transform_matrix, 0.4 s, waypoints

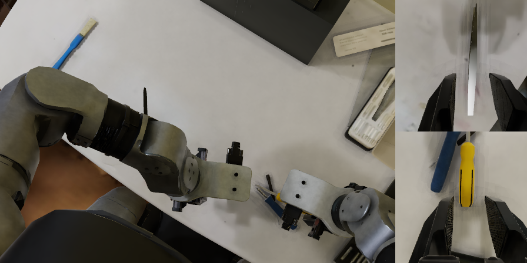R 226 -145 31, -4 26 -97, 100 8 -2, 28. L 172 13 32, 9 -23 -97, -91 -40 1, 31. Camera 111 -10 845, 16 9 -98, 50 -86 0
right matrix: -0.077 0.996 -0.038 0.226 0.963 0.085 0.257 -0.145 0.259 -0.017 -0.966 0.031; gripper: 0.028
left matrix: 0.394 -0.914 0.093 0.172 -0.884 -0.405 -0.232 0.013 0.250 0.009 -0.968 0.032; gripper: 0.031

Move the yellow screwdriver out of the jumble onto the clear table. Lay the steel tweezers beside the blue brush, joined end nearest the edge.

right matrix: -0.069 0.997 -0.032 0.225 0.963 0.075 0.258 -0.148 0.260 -0.014 -0.966 0.016
left matrix: 0.388 -0.917 0.095 0.169 -0.887 -0.399 -0.231 0.016 0.250 0.005 -0.968 0.015
